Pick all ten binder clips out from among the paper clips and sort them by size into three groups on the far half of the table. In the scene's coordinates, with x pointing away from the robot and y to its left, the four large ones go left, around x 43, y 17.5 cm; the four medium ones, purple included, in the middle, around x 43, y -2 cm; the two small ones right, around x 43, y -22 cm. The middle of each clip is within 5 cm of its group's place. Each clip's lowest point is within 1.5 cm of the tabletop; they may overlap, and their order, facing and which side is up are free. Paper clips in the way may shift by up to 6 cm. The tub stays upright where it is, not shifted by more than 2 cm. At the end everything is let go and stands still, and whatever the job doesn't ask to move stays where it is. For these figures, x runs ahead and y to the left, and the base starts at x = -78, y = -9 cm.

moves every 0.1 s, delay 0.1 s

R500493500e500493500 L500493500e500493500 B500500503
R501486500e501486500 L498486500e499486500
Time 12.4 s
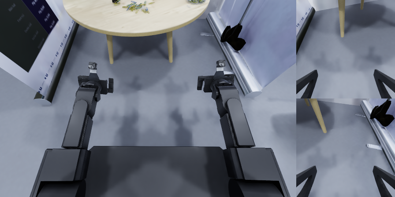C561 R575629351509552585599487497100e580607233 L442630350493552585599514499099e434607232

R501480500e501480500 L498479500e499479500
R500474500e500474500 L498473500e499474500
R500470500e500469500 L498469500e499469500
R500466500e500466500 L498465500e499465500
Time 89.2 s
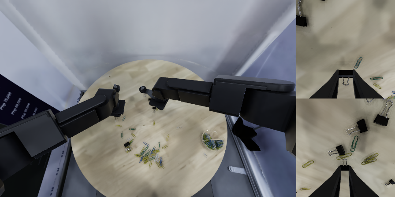C561 R511649325501600500548500588013e575564297 L459647314500600499600500491024e404576269

R506495505 L503497502
R506495504 L503497502
R505496505 L503497501
R502497503 L503498502
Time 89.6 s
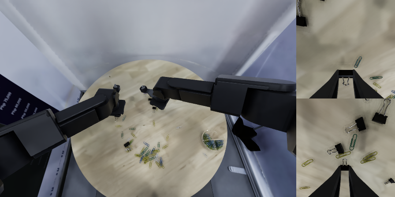C561 R512648325501600500548500587013e576564297 L459647314500600499600500490024e404575269

R500498501 L502499501
hold
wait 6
R505496503500503500500 L497497507
R510493505500506500500 L494494514
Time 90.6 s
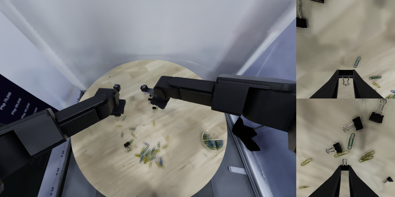C561 R513647326500600500549500587013e577564297 L459646315500600500599500490024e404575270

R522495510500512500500 L488494531500501500490
R530498513500517500500 L482498543
R540501516500523500500 L473501555500499502490
R544502516499526500500 L475501559
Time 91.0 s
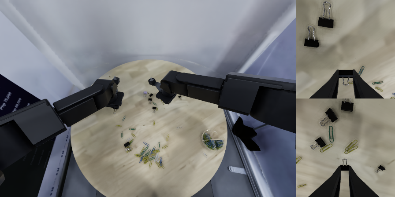C561 R522645332500600501566499575013e583563296 L456644326501600500599499485024e405571275

R547505515499526500500 L477507555499499501490
R547507513499526500500 L477513550
R545513513498525499500 L480520534498497502490
R541517512498522499500 L485523522498497502490
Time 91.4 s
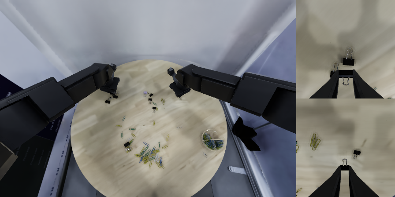C561 R538643340499600501588501547013e591562292 L449646347501600501598499482024e411566286

R529523506498516498500 L493521508
R521527501498510498500 L496517501
R511525497498505499500 L500511498
R503521494498502499500 L501509498
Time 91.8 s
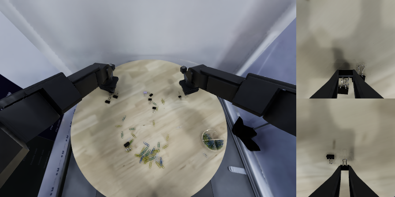C561 R550649344500600502596499529013e593564290 L445652352499600500599501484024e417566290

R493516494 L503506498499500499515
R490514494 L503504498499500499515
R492511493498500500514 L503500498499500500512
R495509493498500500513 L503498498
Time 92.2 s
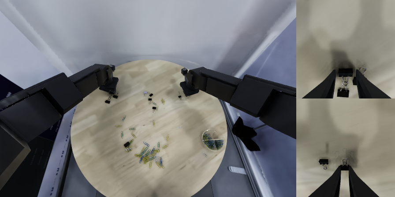C561 R551653344501600501596499528015e591565290 L445653352500600500599500484036e417566290

R494505493498500500510 L503491499
R494502493 L502485499
R493495494 L505477495501499499500
R493489495 L501472491501497500500
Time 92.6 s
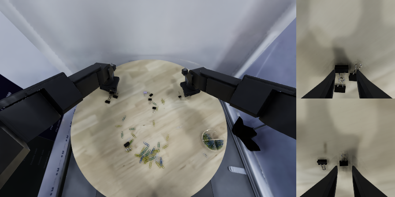C561 R551653344501600501596499527025e591565290 L447650351499600499599501485037e416566289

R488481495500499501506e507501495 L507475476501494499500
R491478494500501501506e508500494 L516480465501491498500
R480477492501504502500 L524492446500490497500
R470479486499506501500 L526497437499488498500
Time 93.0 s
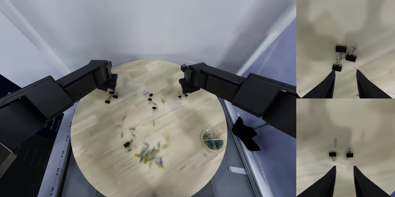C561 R548645343501600501597499524031e593565289 L449640343498600501600502500037e409567284

R456486483500506501500 L529498430499486498500
R448493483501507502500 L531497428500484497500
R434500477499507503500 L532500425499484496500
R433504474499507503500 L533501425499484496500e507525469
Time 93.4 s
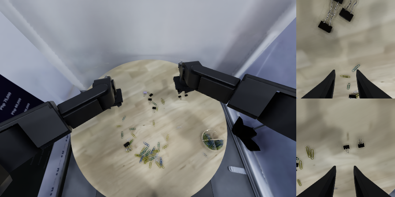C561 R538639339502600501600498509031e589567290 L457640318497600501597502526037e407576271

R439506476499507502500 L533503430499484497500e513526470
R444508476499508502500e457514502 L537503433499487496500
R452510480499507501500 L534507441498489496500
R459512481498505500500 L530513441494489494500
